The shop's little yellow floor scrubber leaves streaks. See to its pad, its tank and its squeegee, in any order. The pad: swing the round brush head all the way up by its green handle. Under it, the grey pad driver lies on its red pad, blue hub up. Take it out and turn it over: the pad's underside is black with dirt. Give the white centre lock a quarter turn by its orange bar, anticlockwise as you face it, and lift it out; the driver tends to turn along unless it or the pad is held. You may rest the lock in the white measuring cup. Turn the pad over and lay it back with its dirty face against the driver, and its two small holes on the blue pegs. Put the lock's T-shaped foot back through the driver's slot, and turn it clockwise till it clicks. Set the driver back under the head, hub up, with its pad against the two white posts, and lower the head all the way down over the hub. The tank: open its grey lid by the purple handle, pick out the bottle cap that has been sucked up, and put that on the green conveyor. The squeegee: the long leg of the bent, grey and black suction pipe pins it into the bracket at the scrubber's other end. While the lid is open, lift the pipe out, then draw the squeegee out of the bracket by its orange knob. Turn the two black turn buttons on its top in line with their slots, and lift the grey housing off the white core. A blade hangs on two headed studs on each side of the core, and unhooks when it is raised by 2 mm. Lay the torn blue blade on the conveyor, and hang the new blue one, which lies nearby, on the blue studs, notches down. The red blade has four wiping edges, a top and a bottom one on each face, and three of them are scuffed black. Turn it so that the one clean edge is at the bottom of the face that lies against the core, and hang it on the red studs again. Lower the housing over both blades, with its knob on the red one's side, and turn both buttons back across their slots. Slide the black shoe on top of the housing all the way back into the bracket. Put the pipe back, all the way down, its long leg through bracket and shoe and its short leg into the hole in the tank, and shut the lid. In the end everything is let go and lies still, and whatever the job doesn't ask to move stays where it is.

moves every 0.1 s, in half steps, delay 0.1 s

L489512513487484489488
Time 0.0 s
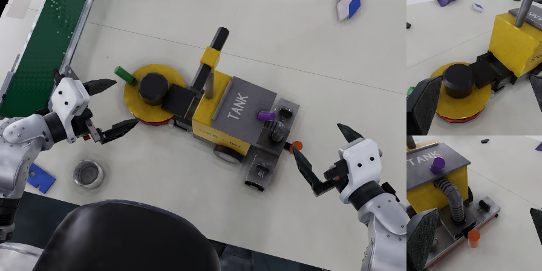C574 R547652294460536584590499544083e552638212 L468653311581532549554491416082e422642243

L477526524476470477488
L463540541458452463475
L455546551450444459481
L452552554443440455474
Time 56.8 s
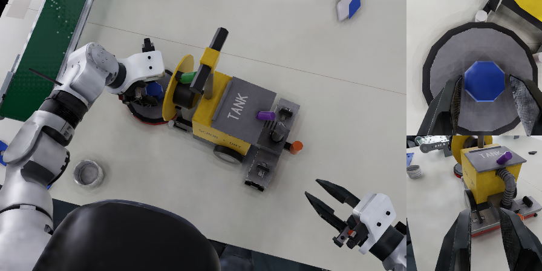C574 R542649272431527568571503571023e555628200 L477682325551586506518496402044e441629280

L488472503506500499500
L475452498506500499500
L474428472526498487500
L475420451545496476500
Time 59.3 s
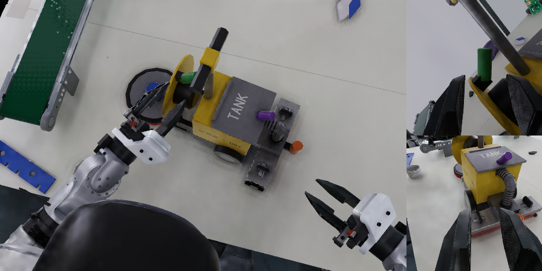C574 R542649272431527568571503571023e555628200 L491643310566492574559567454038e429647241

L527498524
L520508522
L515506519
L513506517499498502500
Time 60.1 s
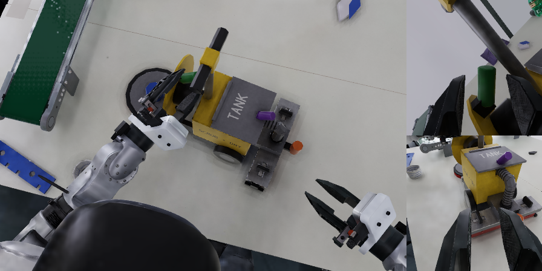C574 R542649272431527568571503571023e555628200 L497641315565491575560567456038e435649247

L507504513
L506504507
L505502503
L505502503500500502474
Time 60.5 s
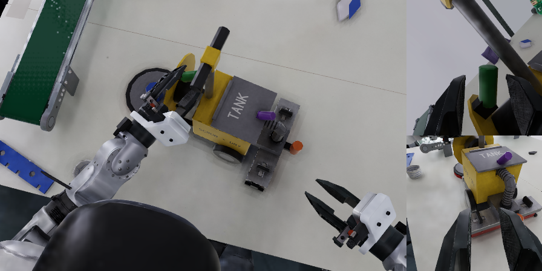C574 R542649272431527568571503571023e555628200 L498642317565492576560567456037e436649248

L505502503500500502474
L503500503500500502485
L502504501499500502494
L502502501499500502494
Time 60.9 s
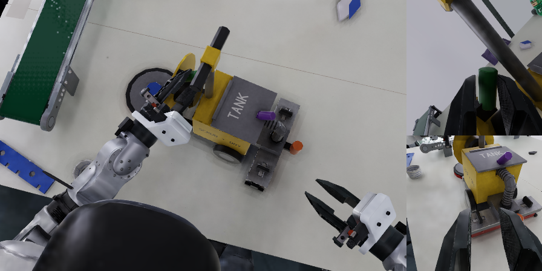C574 R542649272431527568571503571023e555628200 L498642317565492576560567456018e436649248

L500502502499500502494
L500502502499500502504
hold
hold
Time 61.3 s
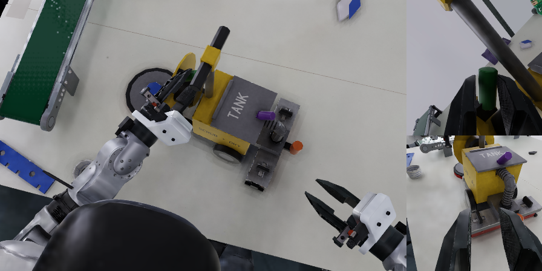C574 R542649272431527568571503571023e555628200 L498642317565492576560567456018e436649249

hold
L480502509485500489500
L459502519468500479500
L437504529455498470500
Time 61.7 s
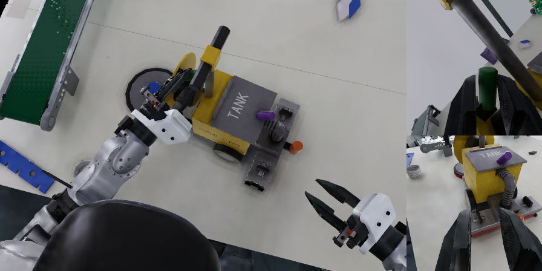C574 R542649272431527568571503571023e555628200 L497641318565494576562562451018e435649248

L427510531448496468500
L426518532448494466490
L427524531446494466490
L429534531446492466504
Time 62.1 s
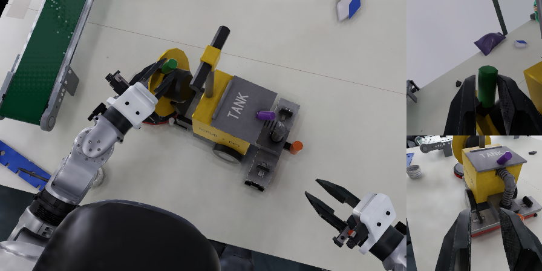C574 R542649272431527568571503571023e555628200 L485642323563503577572533439018e433648248

L431542528446492466500
L435550527446490466490
L437556527444488467490
L440564524444486465490
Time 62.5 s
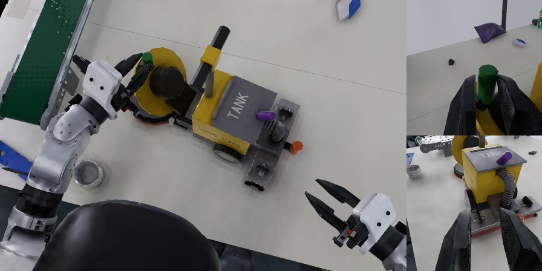C574 R542649272431527568571503571023e555628200 L475647328561513578579500438018e433648249

L445568520443484463490
L453572518443482461504
L460574514443482461500
L470576510442482459500
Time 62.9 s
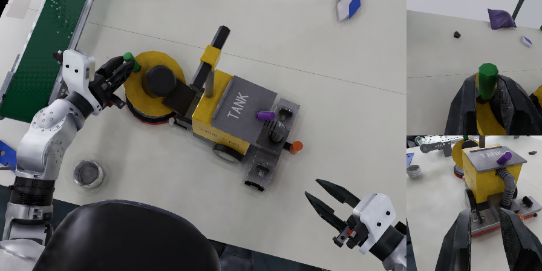C574 R542649272431527568571503571023e555628200 L467656332557523579581470450017e434647251

L475574506444482459500
L482570503450482459500
L486566502453480462500
L492556500461482469500
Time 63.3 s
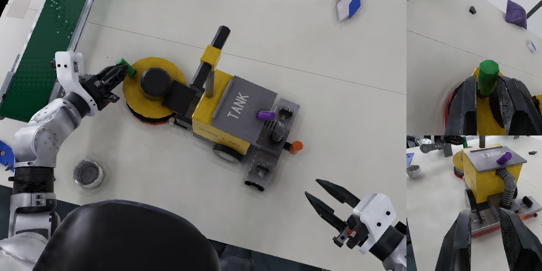C574 R542649272431527568571503571023e555628200 L462668334554535577575438475017e436647255

L495548497466486474500
L499530496479492483500
L501516496489496490500
L503506497495500495490
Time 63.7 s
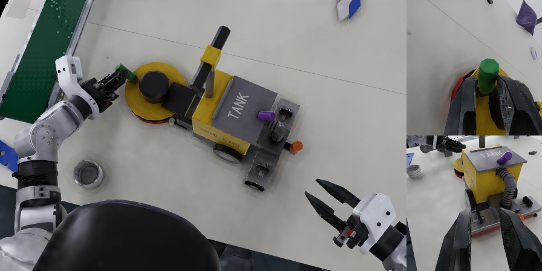C574 R542649272431527568571503571023e555628200 L461674335553539575569429488018e438647257

L503506497
L505506495495500497504
L503504497
L503504497
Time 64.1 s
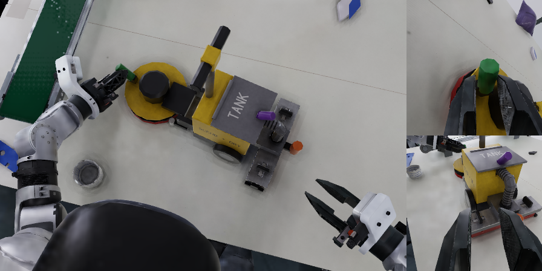C574 R542649272431527568571503571023e555628200 L461674335553539575569428488018e438647257

L503504495498500499490
L503504497498500499516
L503504497498500499516
L500502498500500500512
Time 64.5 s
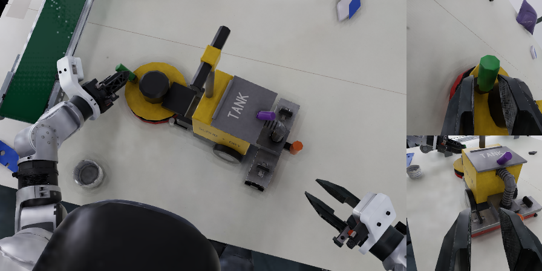C574 R542649272431527568571503571023e555628200 L462675334555540573568427490031e438648257

L493496504
L493496504
L495496503
L497498503
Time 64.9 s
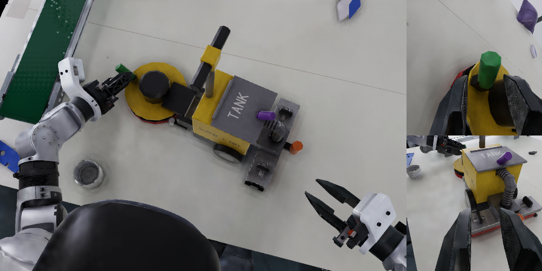C574 R542649272431527568571503571023e556628201 L462675334554540574568428490032e438648256

R491502531491502506500 L485488483
R482502560481502513500 L475480465
R468504593469504523500 L476464455510508508500
R461508607459506527500 L484458455520514513500
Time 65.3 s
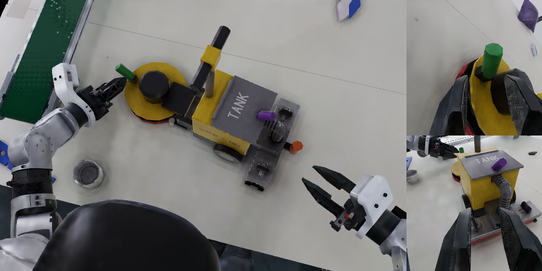C574 R541647280431527567571508570023e558628206 L459674330554541574569428490032e436648252

R464512600456508528500 L495450456538528525500
R468516583455508526500 L503446456550538535500
R480520544467506517500 L500446461560546540500
R491518515480502509500 L497448464562548540500
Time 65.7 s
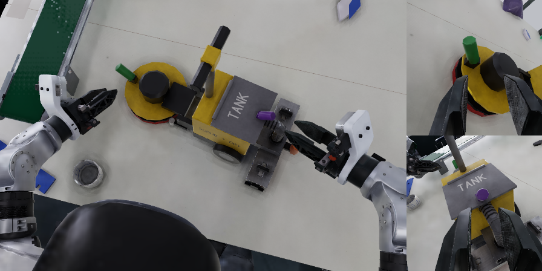C574 R535647297429531563570532563023e561629223 L457666321560534572575444464032e429646244

R498510500493500504500 L490458468560550540500
L486466469558552543500
R497496505 L482482471549546539500
R497496505 L482494471540540535500
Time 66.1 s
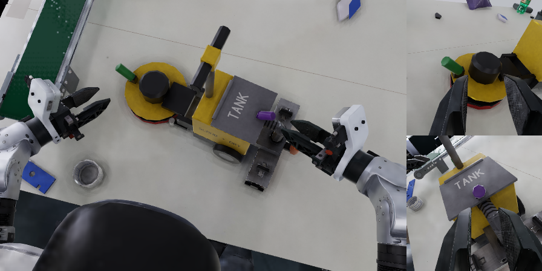C574 R534649298429533562570538561023e561629225 L455658315577525559563485424032e423642242

R499496502 L485500483524522521500
L488504493511510512500
L491504498
L492502500
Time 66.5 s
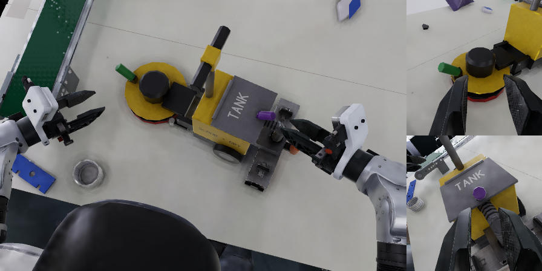C574 R534649298428533562570538561023e561629226 L455658312581526553555498417032e421641242

L492500502
L492500502
L492500502
L492500502
